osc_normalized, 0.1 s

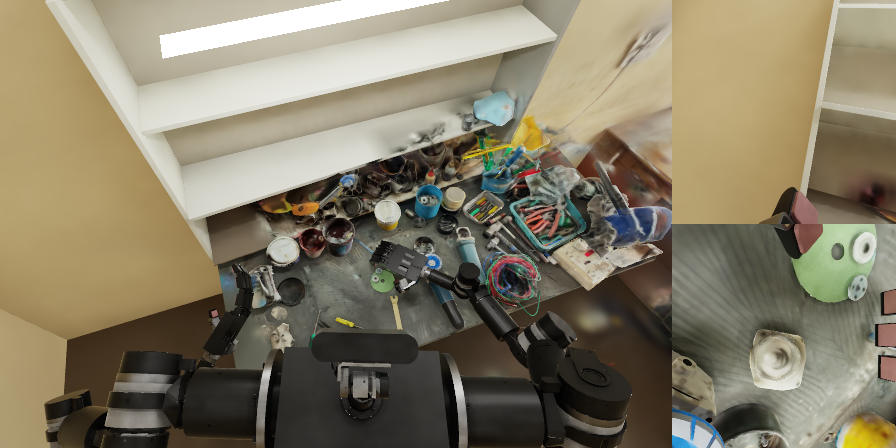R 573 -155 39, -27 72 -64, 96 19 -20, 92, tips -32 88 164, 14 185 207, 7 210 182, 8 230 153. L 360 488 231, 80 2 -60, -60 2 -80, 122, tips -34 -91 164, 70 -223 214, 64 -250 188, 61 -267 155. Camera -111 25 1467, 55 4 -84, 3 -100 -2

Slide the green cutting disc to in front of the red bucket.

[0.005, 0.000, 0.006, -0.004, -0.004, 0.002, -0.58, 0.000, 0.000, 0.000, 0.000, 0.000, 0.000, 0.000, 0.000, 0.000, 0.000, 0.000, 0.000, 0.000, 0.000, 0.000, 0.000, 0.000, 0.000, -1.00, 0.000, 0.000, 0.000, 0.000, 0.000, 0.000, 0.000, 0.000, 0.000, 0.000, 0.000, 0.000]
